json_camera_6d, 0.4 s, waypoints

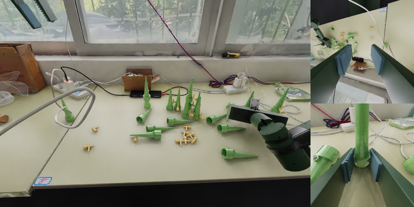R 370 26 602, 35 -14 93, 92 21 -32, 27. L -247 -185 321, 33 79 52, -94 24 24, 37. Base. Head 0 34. Camera 377, -1 -83 -56
{"right": {"position": [0.370, 0.026, 0.602], "rotation": [0.150, -0.968, -0.200, 0.925, 0.209, -0.318], "gripper": 0.027}, "left": {"position": [-0.247, -0.185, 0.321], "rotation": [-0.063, 0.571, -0.819, -0.940, 0.241, 0.240], "gripper": 0.037}, "base": [0.000, 0.000, 0.000], "head": [0.000, 0.601]}

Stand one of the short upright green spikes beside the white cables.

{"right": {"position": [0.370, 0.027, 0.602], "rotation": [0.150, -0.969, -0.196, 0.925, 0.207, -0.319], "gripper": 0.044}, "left": {"position": [-0.247, -0.185, 0.321], "rotation": [-0.064, 0.570, -0.819, -0.940, 0.240, 0.240], "gripper": 0.036}, "base": [0.000, 0.000, 0.000], "head": [0.000, 0.599]}
